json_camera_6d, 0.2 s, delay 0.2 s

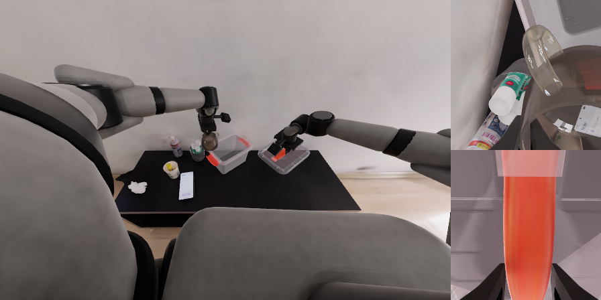R 287 4 615, 17 60 78, -59 -57 57, 30. L -90 -86 643, -8 51 86, 29 83 -47, 6. Base. Camera 623, 0 -70 -72
{"right": {"position": [0.287, 0.004, 0.615], "rotation": [-0.789, 0.558, -0.257, -0.590, -0.574, 0.568], "gripper": 0.030}, "left": {"position": [-0.090, -0.086, 0.643], "rotation": [0.953, -0.211, 0.217, 0.291, 0.834, -0.468], "gripper": 0.006}, "base": [0.000, 0.000, 0.000]}

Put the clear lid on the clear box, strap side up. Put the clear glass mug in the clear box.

{"right": {"position": [0.286, -0.001, 0.615], "rotation": [-0.790, 0.559, -0.253, -0.591, -0.581, 0.560], "gripper": 0.000}, "left": {"position": [-0.044, -0.084, 0.650], "rotation": [0.959, -0.199, 0.203, 0.274, 0.837, -0.473], "gripper": 0.000}, "base": [0.000, 0.000, 0.000]}
